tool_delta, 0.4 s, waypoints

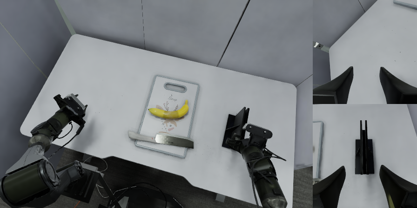R 319 783 190, 19 80 57, 95 1 -32, 60. L -311 815 354, 21 61 76, 61 53 -59, 48. Camera 945, 0 92 39, 100 0 0

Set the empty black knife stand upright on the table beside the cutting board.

R505501501500501500501 L468448501514489486501
